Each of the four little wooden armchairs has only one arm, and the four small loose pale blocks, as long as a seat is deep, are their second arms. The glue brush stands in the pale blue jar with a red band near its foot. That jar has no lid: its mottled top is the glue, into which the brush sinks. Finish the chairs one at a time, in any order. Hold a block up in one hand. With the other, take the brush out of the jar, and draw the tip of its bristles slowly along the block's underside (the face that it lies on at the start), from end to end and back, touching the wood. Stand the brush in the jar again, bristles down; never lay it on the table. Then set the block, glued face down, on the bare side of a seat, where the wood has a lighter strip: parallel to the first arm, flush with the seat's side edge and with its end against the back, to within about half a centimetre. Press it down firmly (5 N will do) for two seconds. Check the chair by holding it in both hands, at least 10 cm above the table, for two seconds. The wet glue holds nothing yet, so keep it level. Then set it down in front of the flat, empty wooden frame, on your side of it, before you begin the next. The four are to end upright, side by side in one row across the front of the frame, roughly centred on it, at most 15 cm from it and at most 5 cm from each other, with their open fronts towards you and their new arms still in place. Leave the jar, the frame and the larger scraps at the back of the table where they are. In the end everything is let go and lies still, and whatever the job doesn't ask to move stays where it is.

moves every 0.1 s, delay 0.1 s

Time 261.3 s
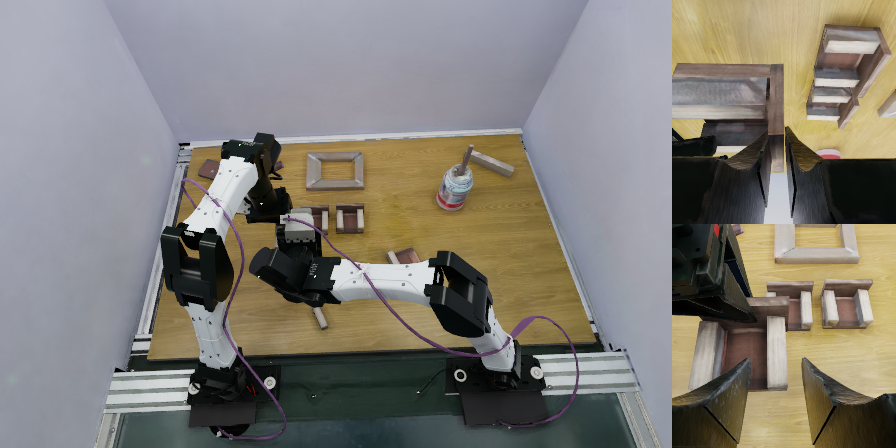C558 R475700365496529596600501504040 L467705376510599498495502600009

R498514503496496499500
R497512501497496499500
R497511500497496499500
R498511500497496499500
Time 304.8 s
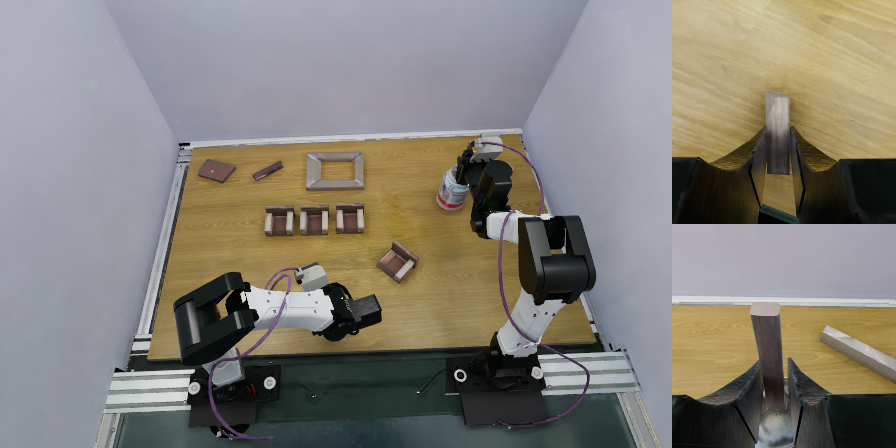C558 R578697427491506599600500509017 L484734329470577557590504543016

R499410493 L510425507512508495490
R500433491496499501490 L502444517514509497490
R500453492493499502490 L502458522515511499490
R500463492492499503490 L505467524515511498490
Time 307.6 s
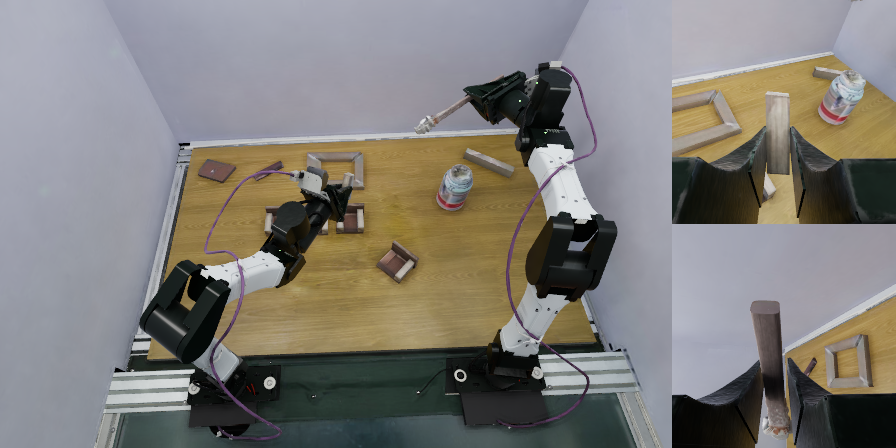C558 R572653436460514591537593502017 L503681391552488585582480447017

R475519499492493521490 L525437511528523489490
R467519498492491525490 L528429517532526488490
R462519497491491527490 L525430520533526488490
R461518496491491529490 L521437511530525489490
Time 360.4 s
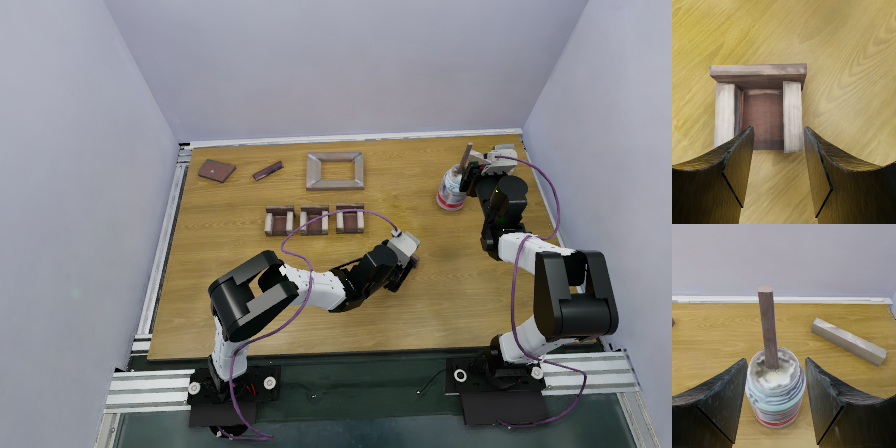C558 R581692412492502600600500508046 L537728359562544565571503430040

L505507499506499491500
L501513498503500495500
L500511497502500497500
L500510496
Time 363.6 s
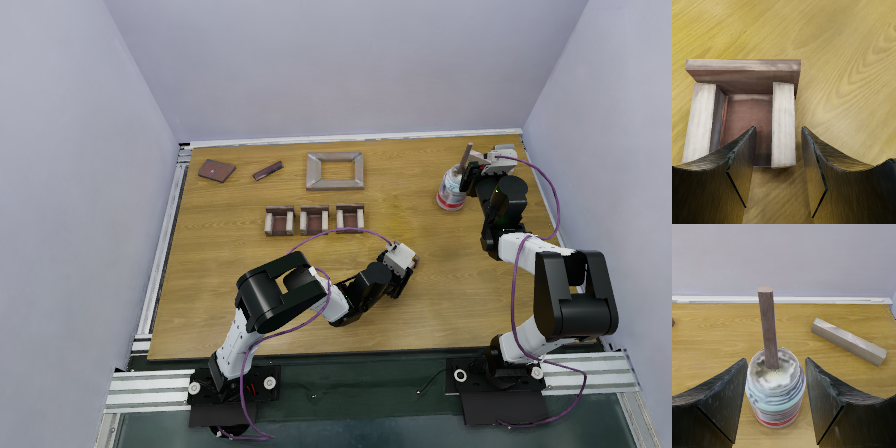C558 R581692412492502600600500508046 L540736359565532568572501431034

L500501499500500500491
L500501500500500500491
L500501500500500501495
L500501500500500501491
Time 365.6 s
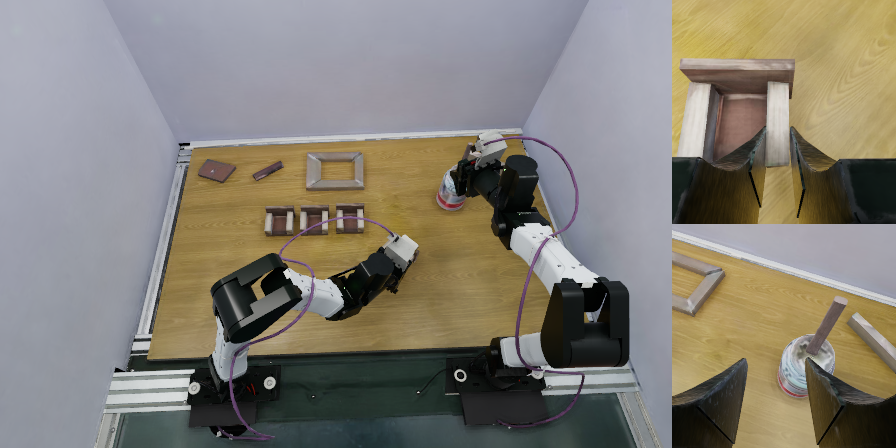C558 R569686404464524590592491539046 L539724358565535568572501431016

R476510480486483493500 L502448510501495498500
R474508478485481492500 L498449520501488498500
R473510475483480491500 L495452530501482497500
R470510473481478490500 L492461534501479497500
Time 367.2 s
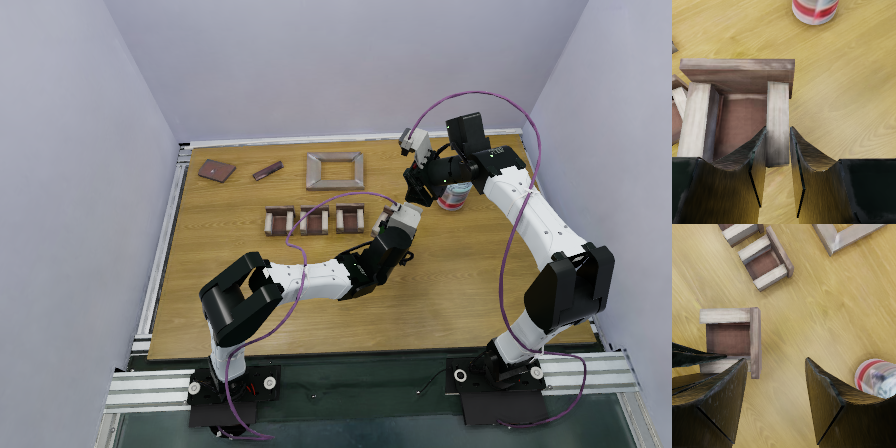C558 R537686386435567536547498588046 L536708370544535583588504452016

R491518496494499497500 L501485510501497496500
R490519497494500497500 L501485510501497496500
R490518498495500498500 L501487509501497497500
R490517499495501498500 L500492505501498498500
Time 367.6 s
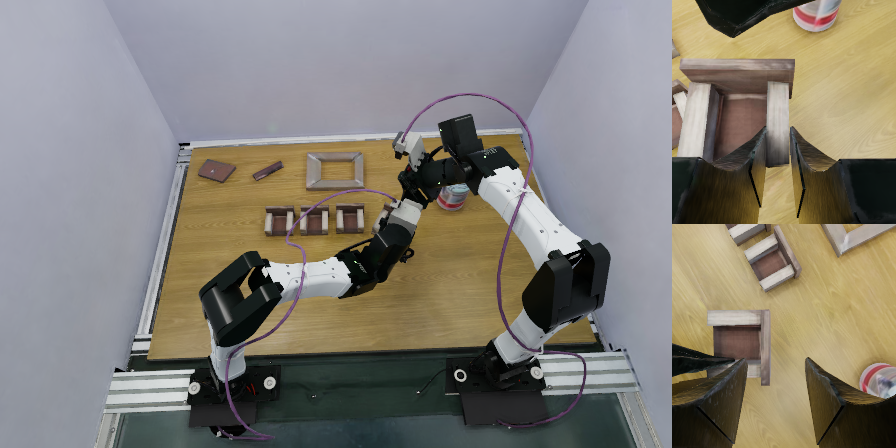C558 R535688385435568534545499589046 L537706371544534583588503453016

R491517500495501499500 L499498501
R493518500495501498500
R496517499495501498500
R497516499495501498500
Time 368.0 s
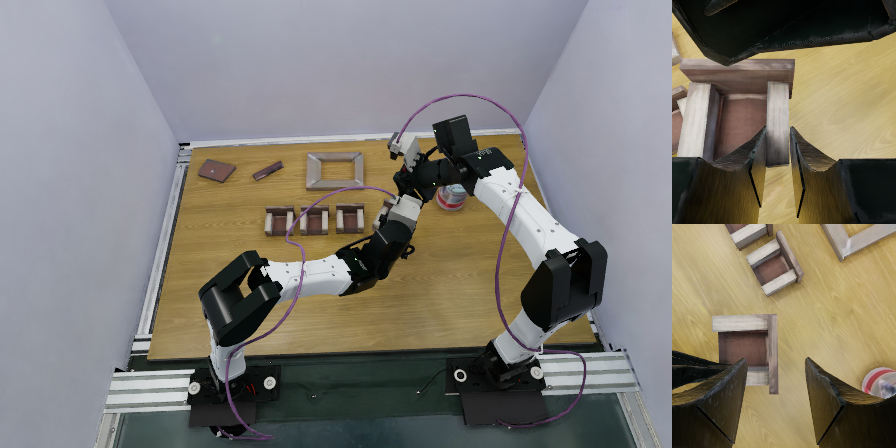C558 R532688385435568534546498589046 L537704373543532584589501454016

R498516498495500498500
R498516498495500498500
R498516498495500498500
R498516498495500498500
R498516498495500498500
R498516498495500498500
R498514498495500499500
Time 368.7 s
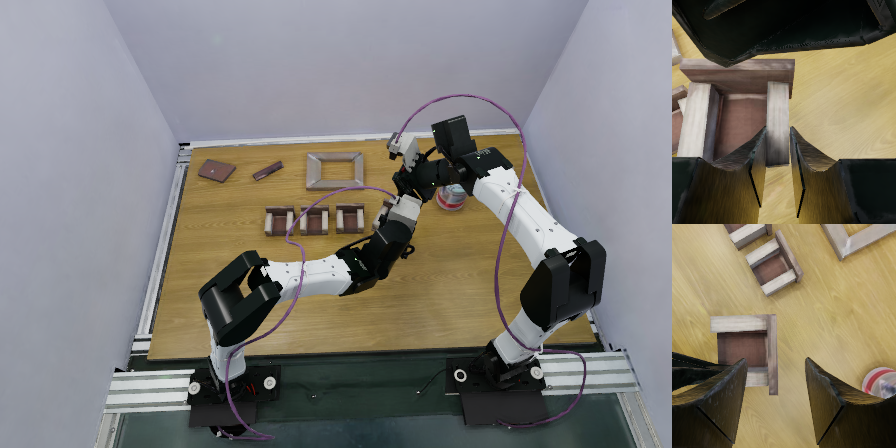C558 R532689386436569534546499589046 L537704373542532585589501455016

R499510497496500499500
R501506497
R501503497
R501503497
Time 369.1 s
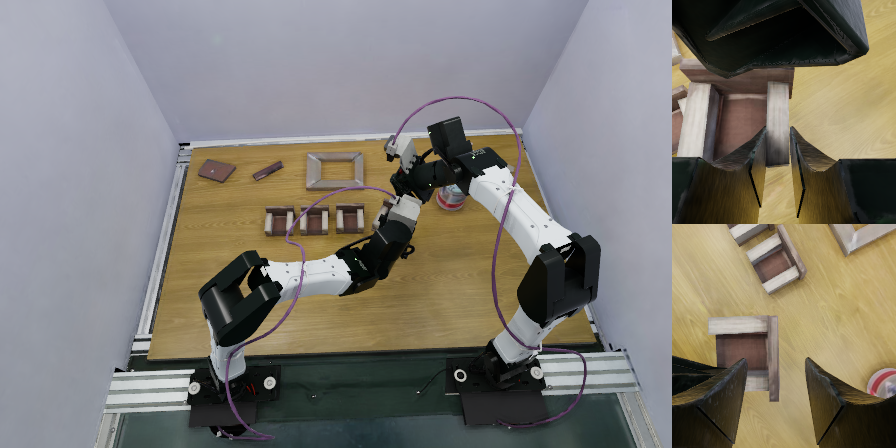C558 R532691386437570532546500589046 L537704373542532585589501455016

R501503496
R501503497
R501503497
R501503497
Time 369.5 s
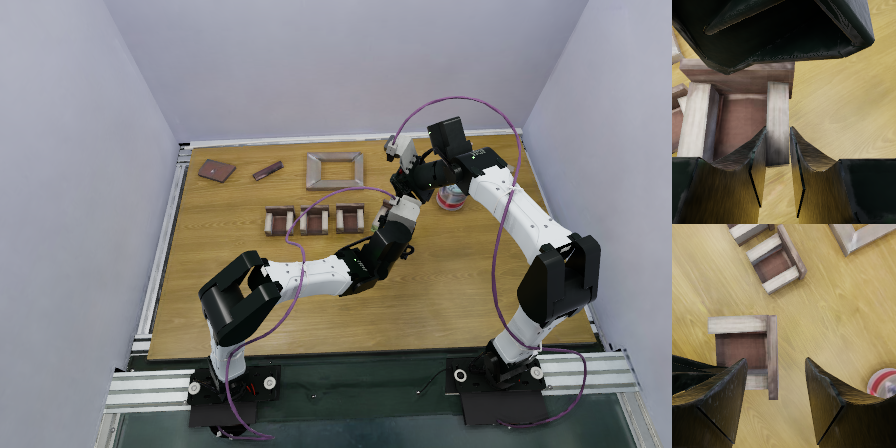C558 R532691386437570532546500589046 L536705372542533585589502455016

R501503497
R501503497
R501503497
R501503497
R501503497
R501503497
R501502497
R500502498
R500502498
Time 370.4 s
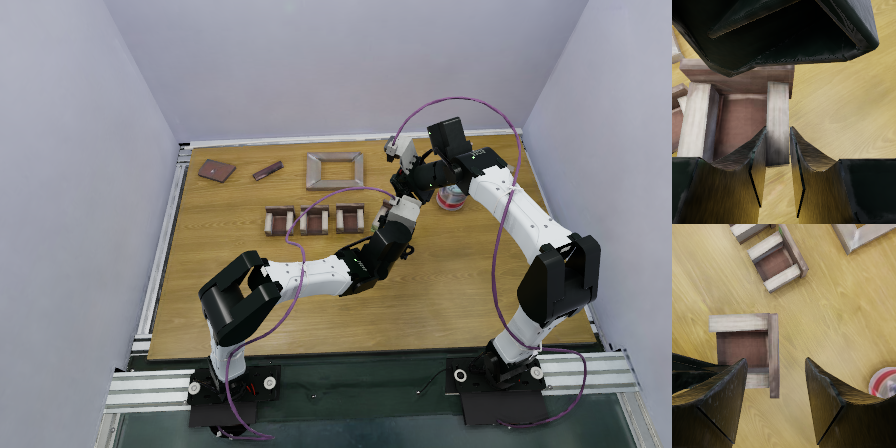C558 R532692386437571532546501589046 L536705372542533585589502455016

R500502499
R500506499
R499509498500500501500
R498516498
R497517500
R496509503503500503500
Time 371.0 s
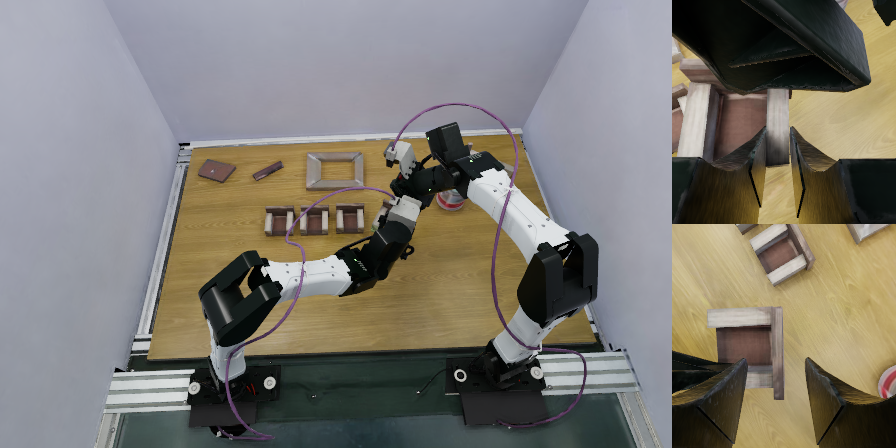C558 R532697384438573529546504589046 L536705372542533585589502455016

R495504505505500503500
R495501506505500503500
R496502505505499503500
R496501505505499502500
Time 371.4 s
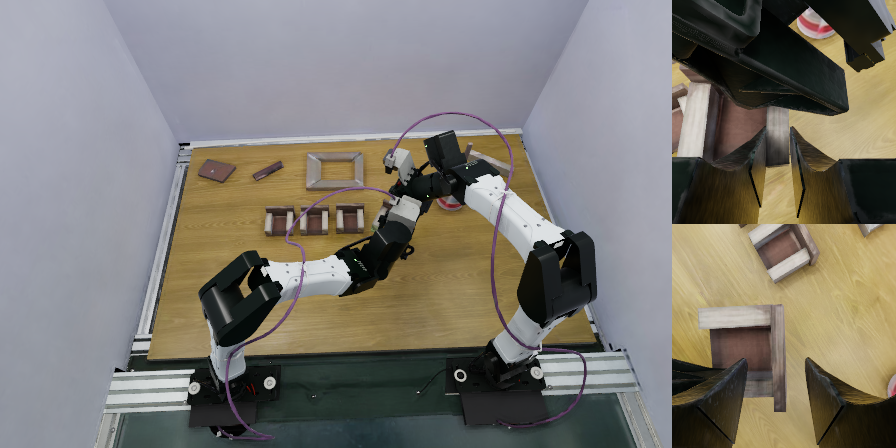C558 R532701384438573529547505588046 L536705372542533585589502455016

R496499504505499502500
R496499504505499502500
R497500504504499502500
R497500504504499502500
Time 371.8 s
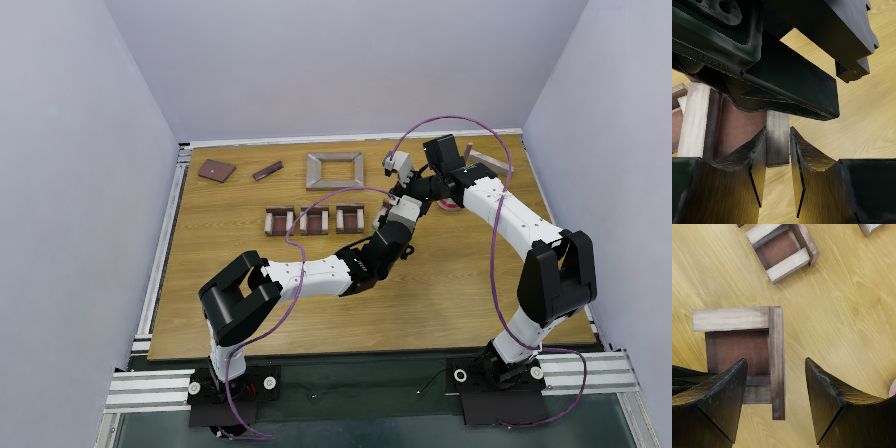C558 R532704384437572530547504588046 L536705372542533585589502455016

R497498504504499502500
R497497504504499502500
R497496503504499502500
R497495503503499502500
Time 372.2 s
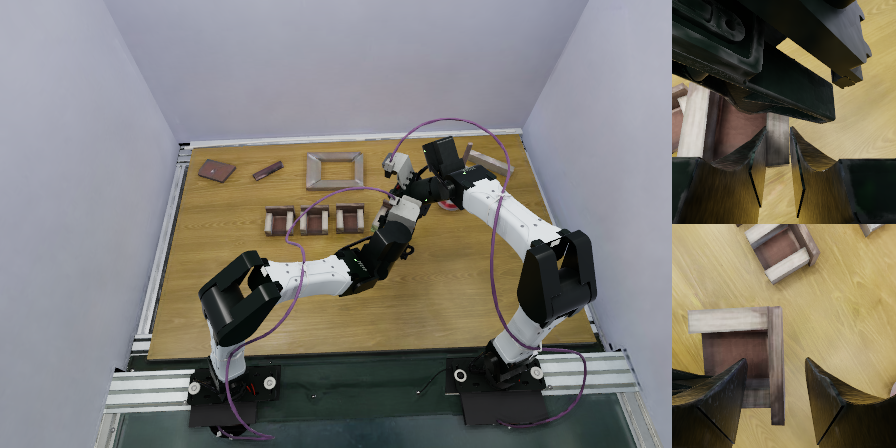C558 R532705384437572530547504588046 L536705372542533585589502455016

R498495502503499502500
R498494502503499502500
R498494502503499502500
R498494502503499502500
R498495502503499502500
R498494502503499502500
R498495502503499502500
R498494502503499502500
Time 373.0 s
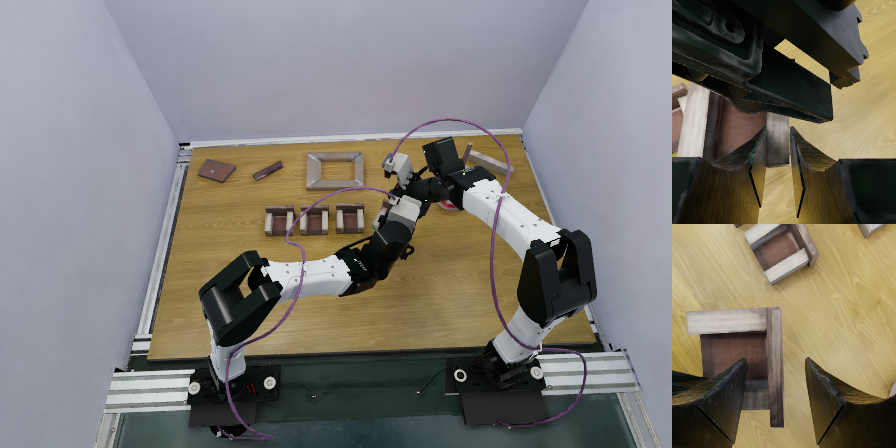C558 R532705384437572530547503588046 L536705372542533585589502455016

R498494502503499502500
R498494501
R498495501
R498495501
R498494501
R498494501
R498494501
R498494501
R498494501
R498494501
R498494501
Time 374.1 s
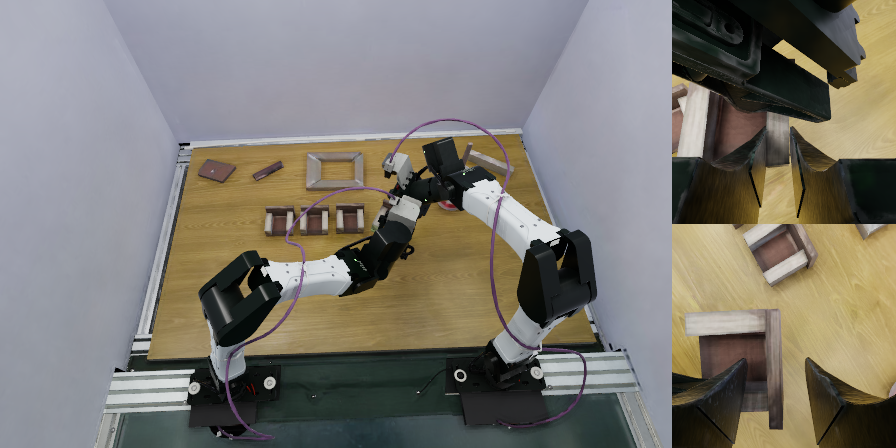C558 R531705385437571531547503588046 L536705372542533585589502455016

R499494500
R499495499
R499495499
R499495499
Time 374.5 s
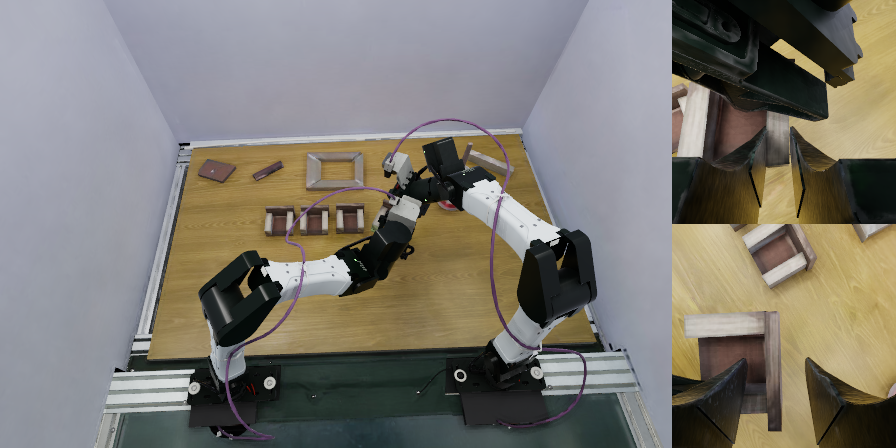C558 R531705385437571531546503589046 L536705372542533585589502455016

R499494499
R499494499
R499494499501500501495
R499494499501500501495
R499494499501500501490
R499494499501500501490
R499494499501500501490
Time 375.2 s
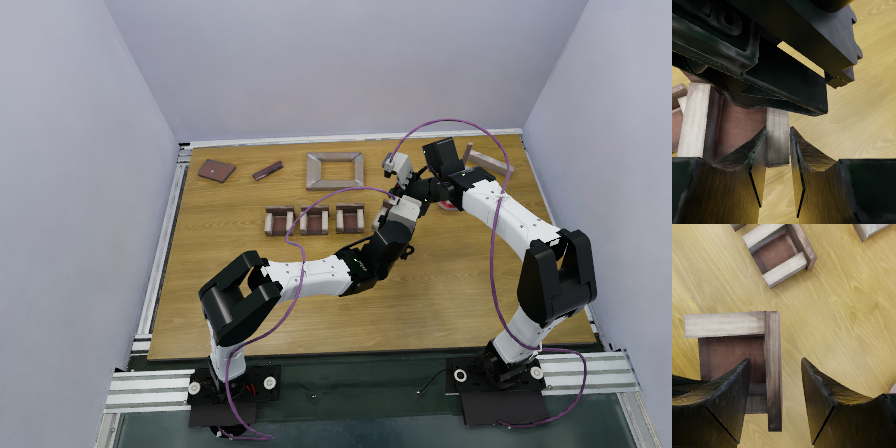C558 R531705385437571531546503589037 L536705372542533585589502455016

R499494499501500501490
R499495499501500501490
R499496499501499500490
R499498500500499500490
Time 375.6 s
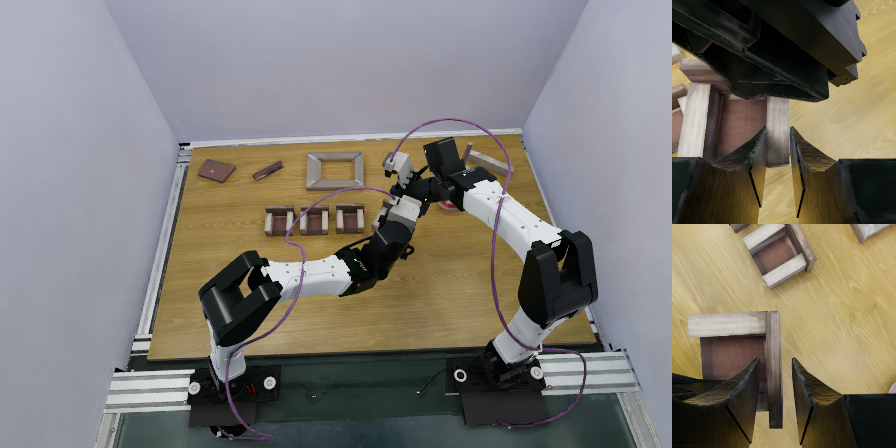C558 R531704385436570532547502588023 L536705372542533585589502455016

R499500500500499500490
R499500500500499500491
R499500500500499500493
R499500500500499500494
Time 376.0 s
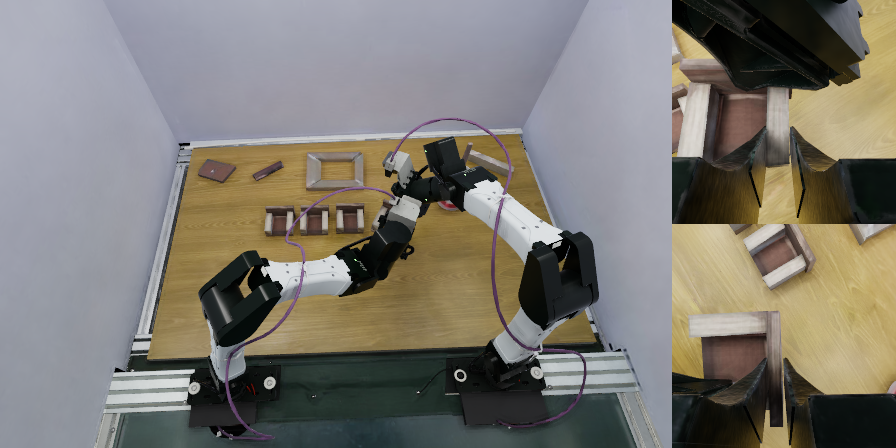C558 R531703385436570532547502588010 L536705372542533585589502455016

R499500500500499500495
R499500500500499500495
R499500500499500500495
R499500500499500500505
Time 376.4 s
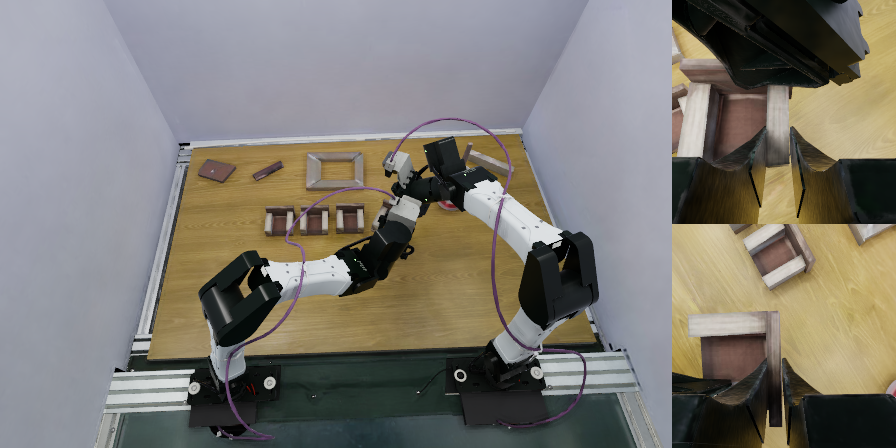C558 R531703385436570532546501589009 L536705372542533585589502455016

hold
hold
hold
hold
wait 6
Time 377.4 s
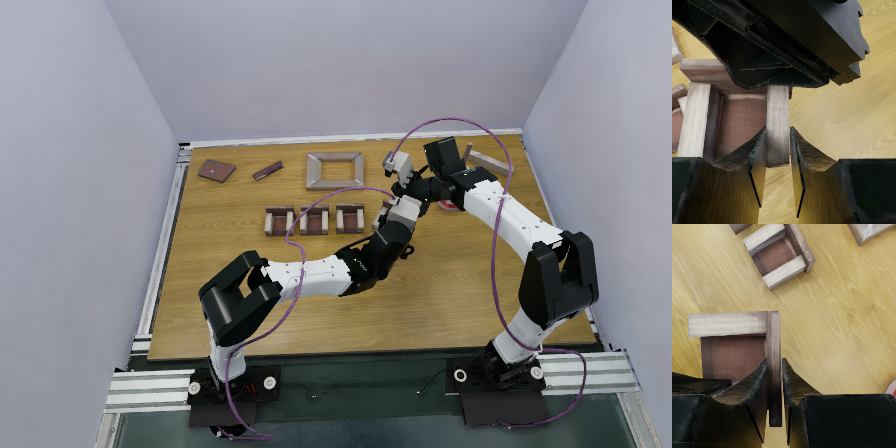C558 R531703385436570532546501589009 L536705372542532585589502455016

hold
hold
hold
hold
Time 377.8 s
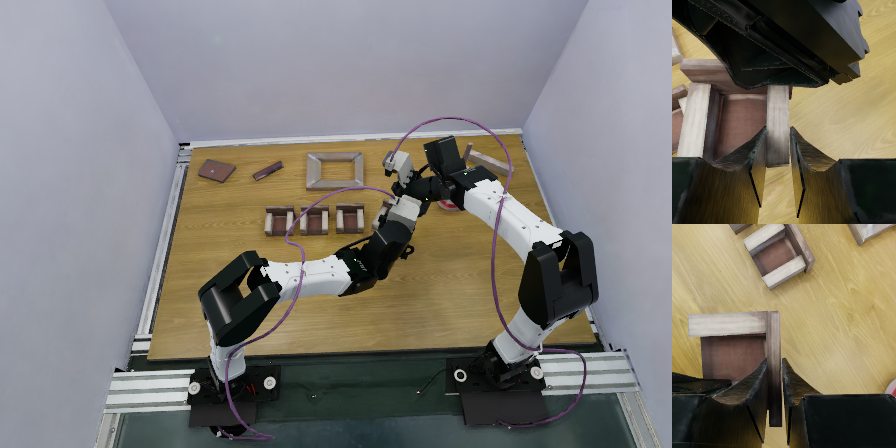C558 R531703385436570532546502589009 L536704372542532585589502455016

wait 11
L500500500500500500522
L500500500500500500522
L500500500500500500518
R503498502
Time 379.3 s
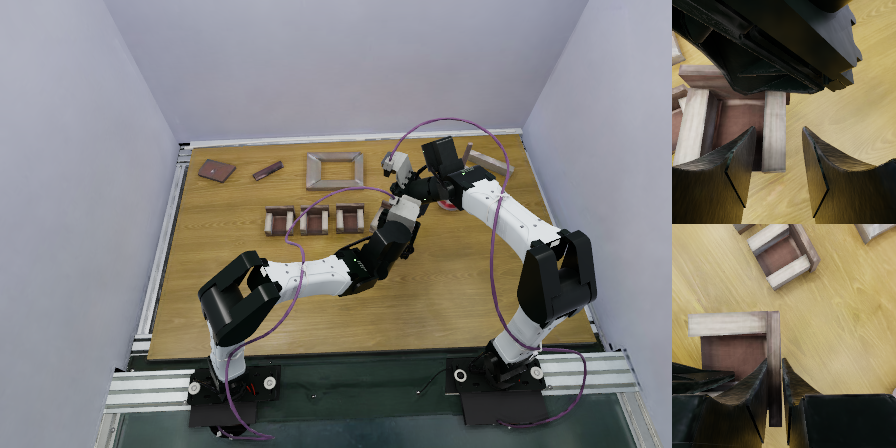C558 R530704384436570530547504588009 L536704372542532585589501455037

R504498502
R504498502
R503498502
R503498502 L495498491
R503498502 L490494482
R504498502 L483490470
R504498502 L479483461
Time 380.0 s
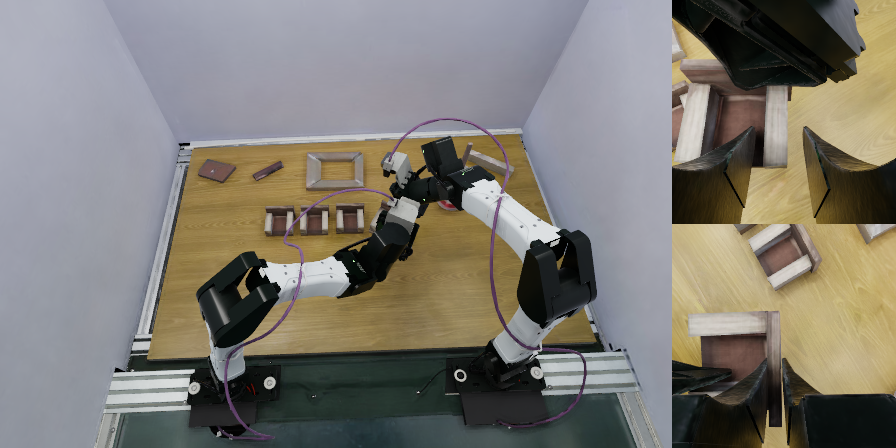C558 R530704384436570530547504588009 L535705371542532585589502455038

R503498502 L483485469
R502499504503497499500 L483489476
R502499507503495499500 L483497482498497502500
R502501513503490499500 L485507485497498504500
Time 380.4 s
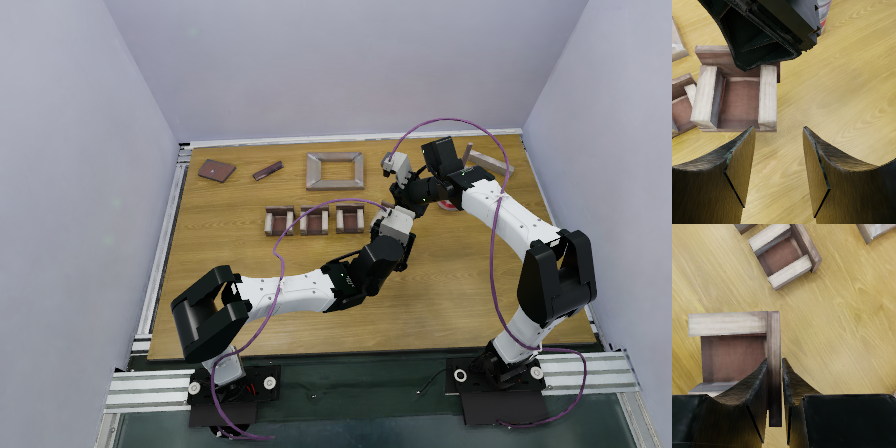C558 R530704384436570530546504589009 L532697361545529585589499454038

R503503520502486499500 L489508488497499504500
R505506526502481499500 L493506494498499504500
R507509527501477499500 L494507497498498504500
R506514525501474499500 L494507497499499503500
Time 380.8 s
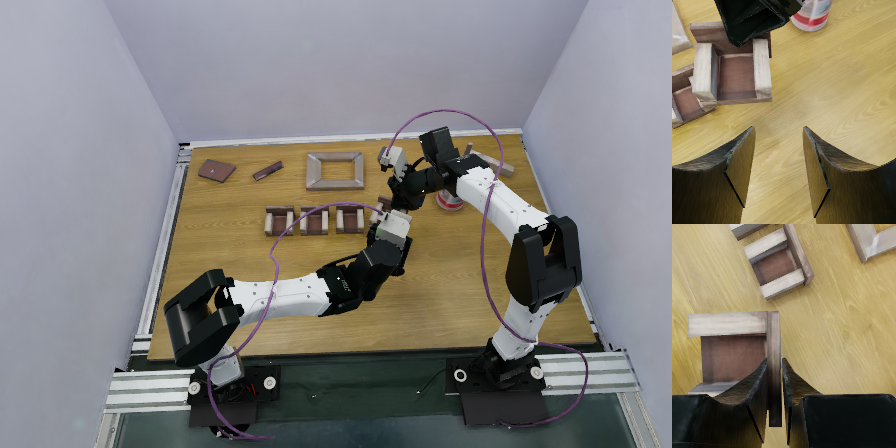C558 R529705391432570523535503594009 L530697359544530585589500454038

R505519522501472499500 L495505497499499503500
R504528516500473499500 L495505497
R504534513499475499500 L496504497
R503537506498482499500 L496504497
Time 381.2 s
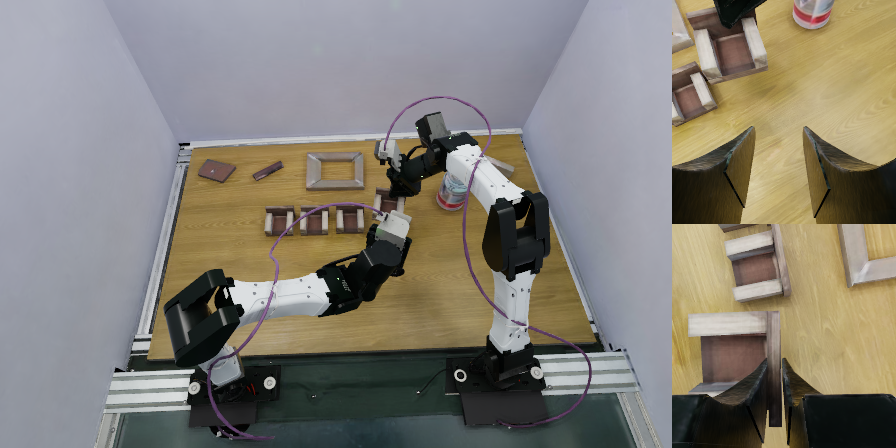C558 R528712402429570509513501599009 L530698359543531585589500454038

R503536503498487500500 L496504497
R502533499499492501500 L496504497
R501528502500495502500 L496504497
R501520503501497502500 L496504497
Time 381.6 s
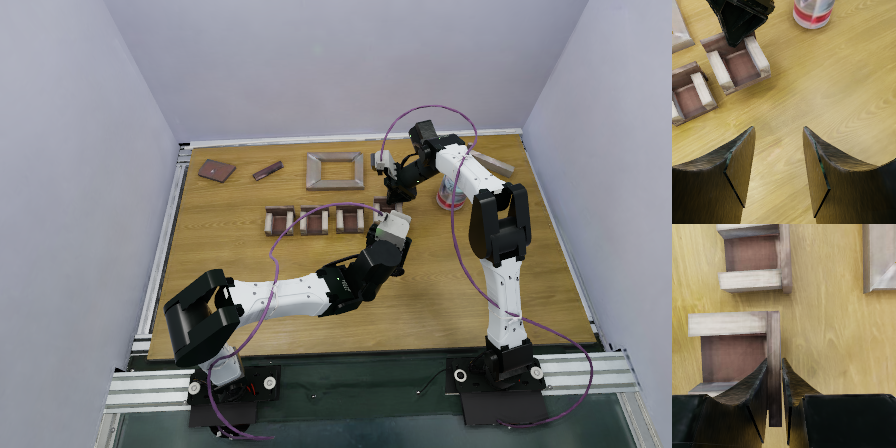C558 R528723405430571499502503600009 L530698359543531585589500455038

R501521502 L497503497
R502523500 L497502498
R502523499 L498501499
R502522498 L498500499
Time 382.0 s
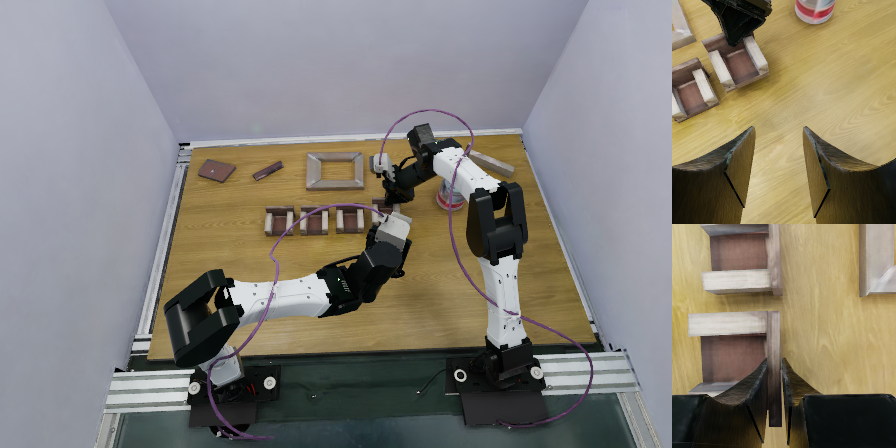C558 R527727407429571500501501600009 L529699358542532585589502455038

R502519497
R502517497
R502516496
R502517496
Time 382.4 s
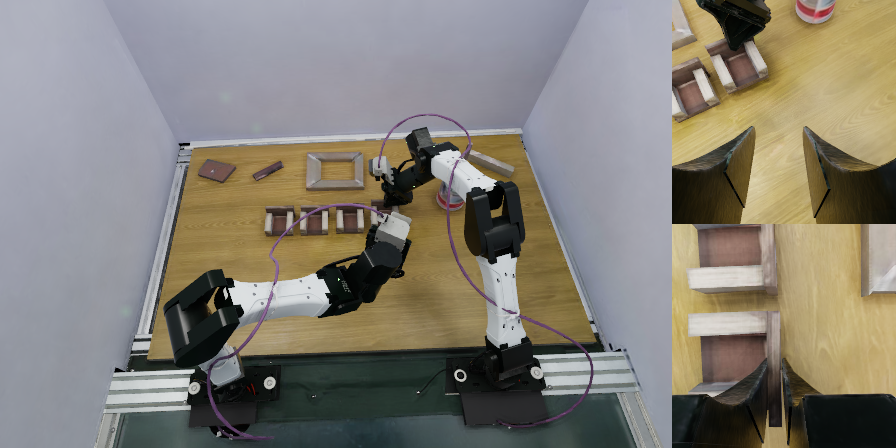C558 R527731408429571500501500600009 L529699358542532585589502455038

R502517495497499500500
R502515494497499500500
R502512493497499500500
R502509492
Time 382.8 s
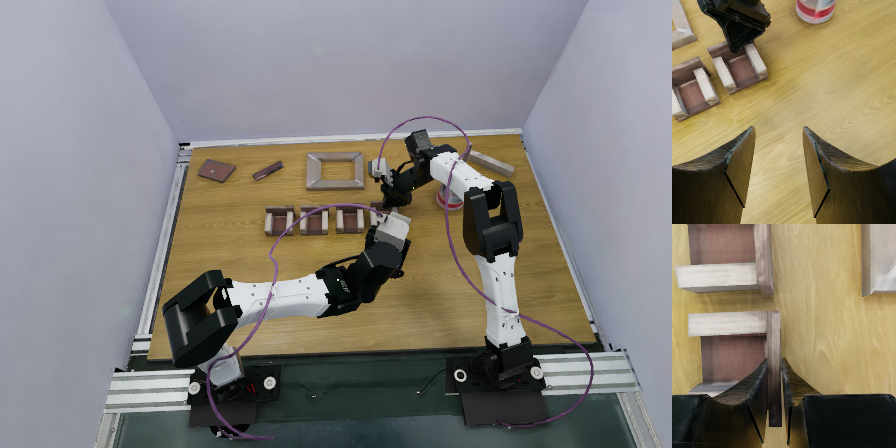C558 R526734409429570500501500600009 L529698358542532585589502455038

R502508492497498500500
R503508492497498500500
R503508492497499500500
R503508492497499500500
R503507492497499500500
R503507492497498500500
R503507492497498500500
R503507492497499500500
R503507491497499500500
R503507491497499500500
R503507492497499500500
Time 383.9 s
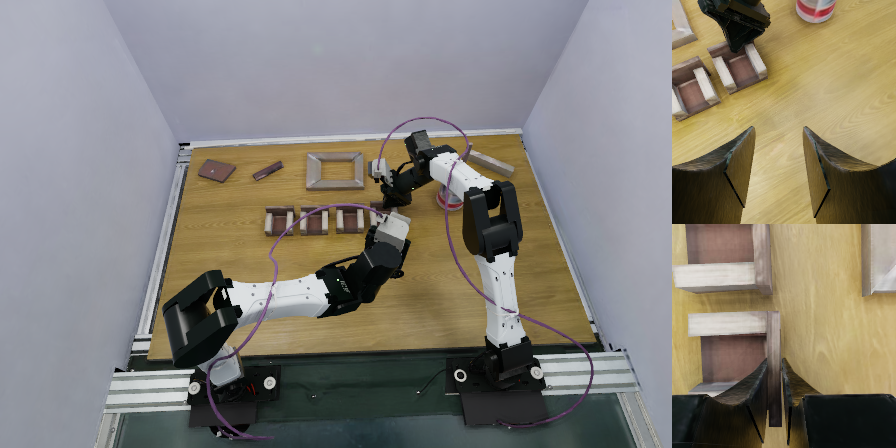C558 R526734409429570500501500600009 L529699358542532585589502455038

R503506492497499500500
R503506492
R503506492
R502506492497498500500
R503506492
R503506492
R503506492
R502506492
R502506492
R503506492
R503506493
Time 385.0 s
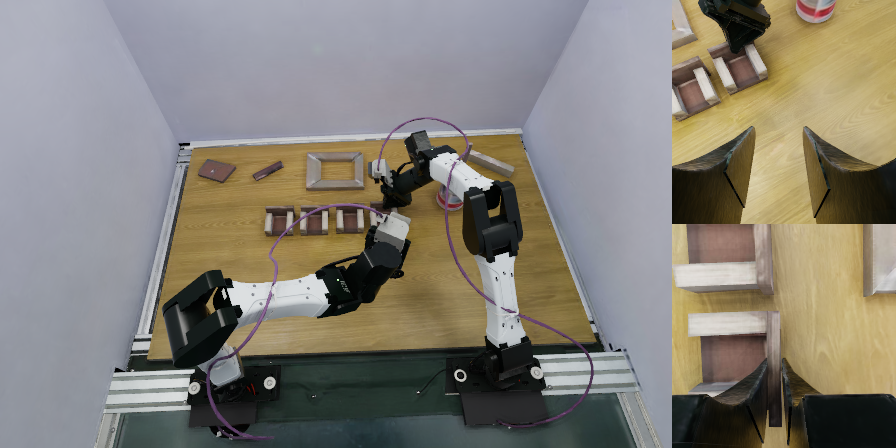C558 R526735409429570500500500600009 L529699358542532585589502455038

R502507494498499500500
R502507496
R502507496
R502507496
R502507496499500500526
R502507496499500500526
R502507496499500500521
R503505497
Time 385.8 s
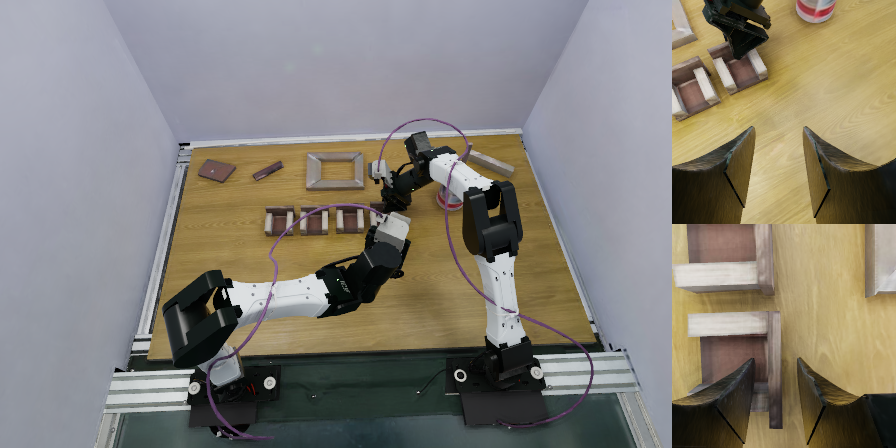C558 R526735409429570500500500600033 L529699358542532585589502455038

R502504497
R503504496
R503504496
R503504496
R503504497
R503491497500500499500
R502479497502500499500
R502457495507500499500
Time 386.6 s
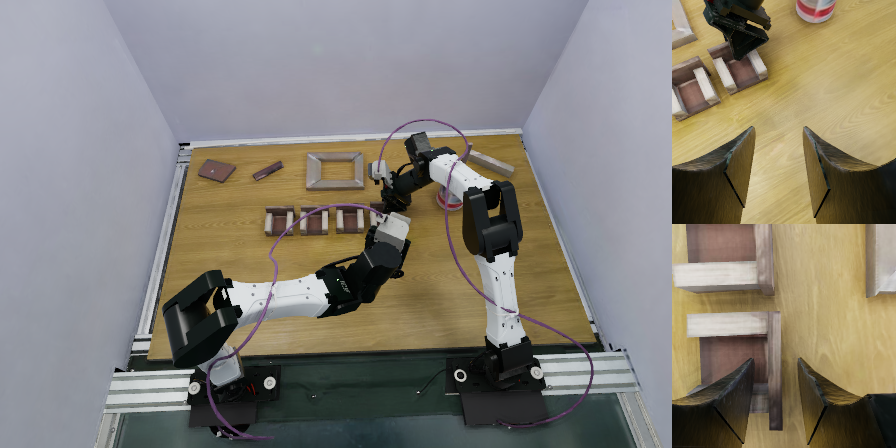C558 R526736408429570500500500600034 L529699358542532585589502455038

R502435493512501499500
R502425492515501499500
R503427491517501498500
R503452492512501497500
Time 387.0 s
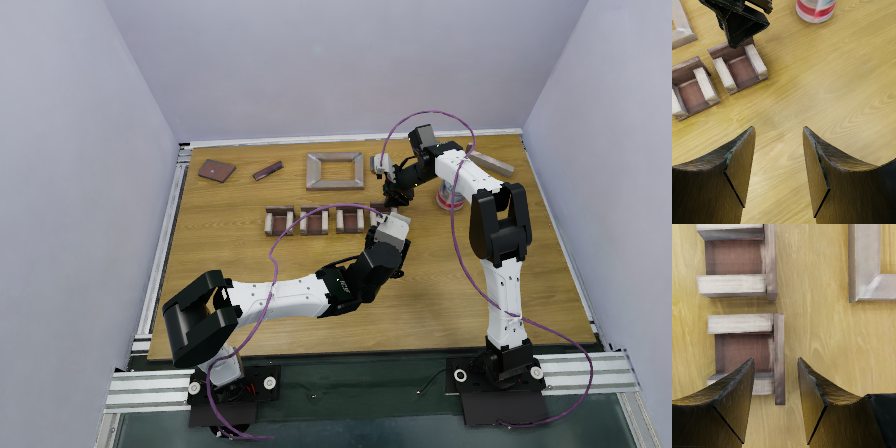C558 R526722408427568505500492600034 L529699358542532585589502455038

R505480493506502496500
R506497497502502495500
R508501498501503495500
R507498500502503496500
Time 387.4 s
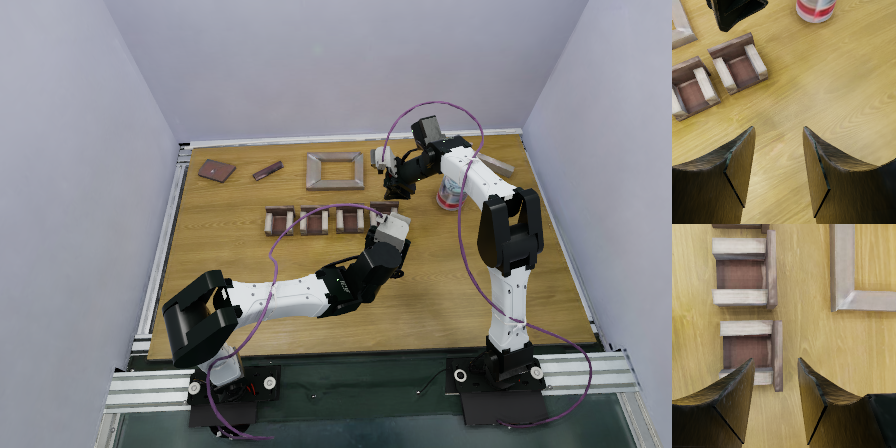C558 R525714406427567509499486599034 L529699358542532585589502455038

R507498500501502496500
R506497500501502496500
R506497500502502496500
R506497500502502496500
R506497500501502496500
R506497500501502496500
R506497500502502496500
R506497500502502496500
R506497500501502496500
R506497500501502496500
R506497500501502496500
R506497500501502496500
R506497500502502496500
R505497500502502497500
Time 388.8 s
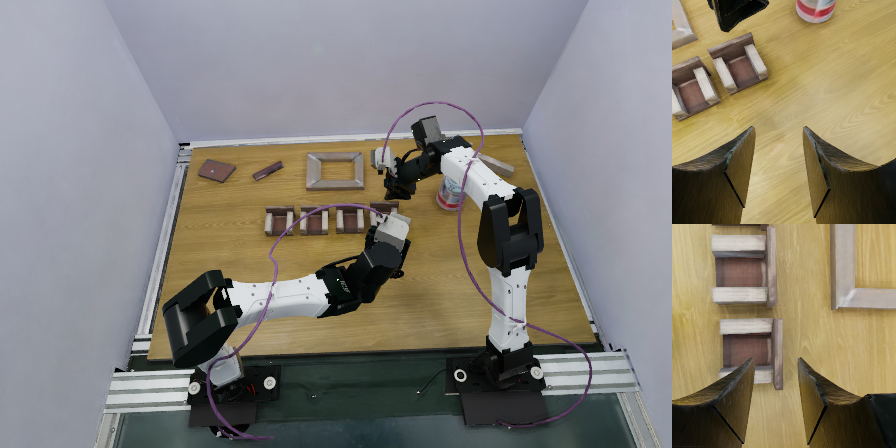C558 R526715406427568509499486599034 L529699358542532585589502455038

R504496500502502498500
R503495499
R502495499
R502495498
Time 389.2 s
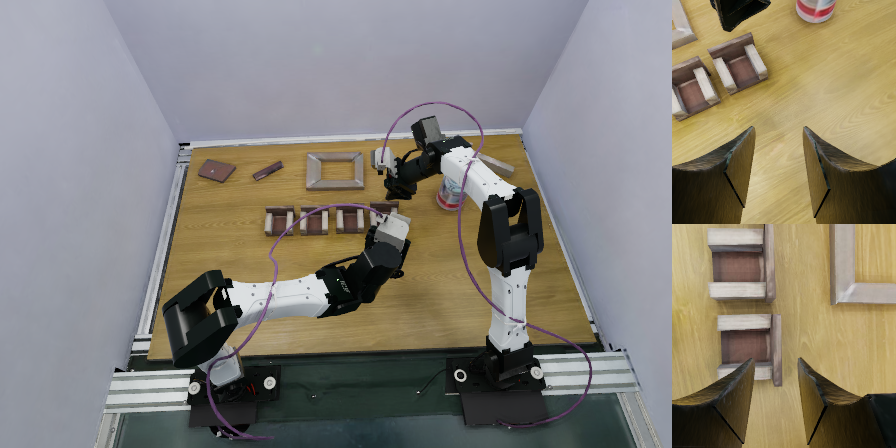C558 R527715406429569510500485599034 L529699358542532585589502455038

R502495498
R502495498
R502494499
R502493499
R501493499
R501492500
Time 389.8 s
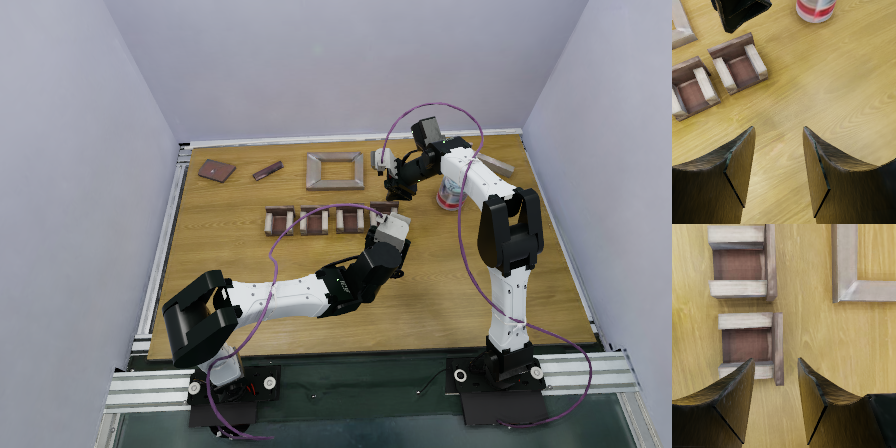C558 R527716406429570510500486599034 L529699358542532585589502455038

R501492500
R501492500
R501492500
R501492500
R501492500
R501492500
R500492500
R500494501
R500497501
hold
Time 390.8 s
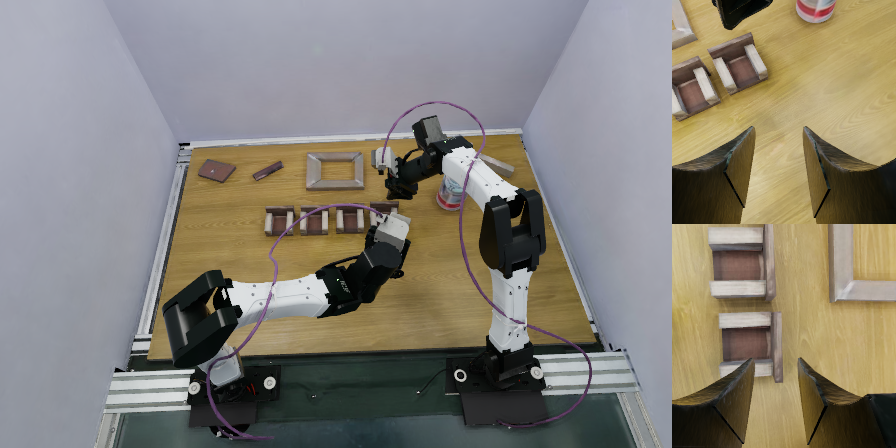C558 R527714406429570511501485599034 L529699358542532585589502455038

hold
hold
hold
hold
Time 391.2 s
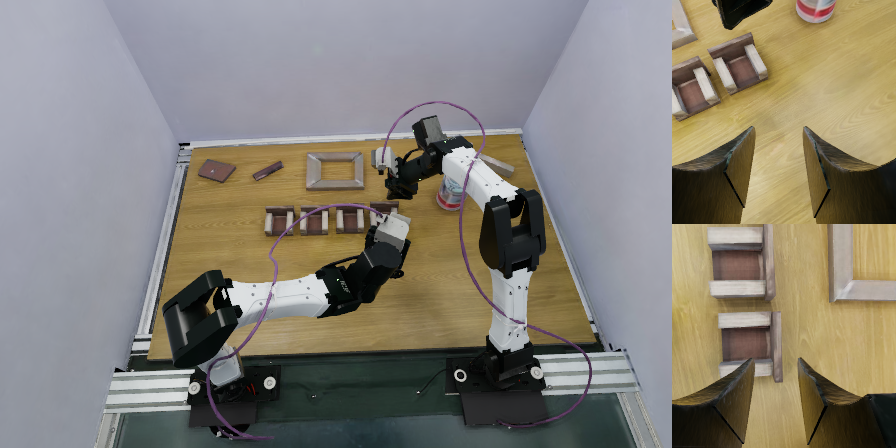C558 R527714406429570512501484599034 L529699358542532585589502455038

done
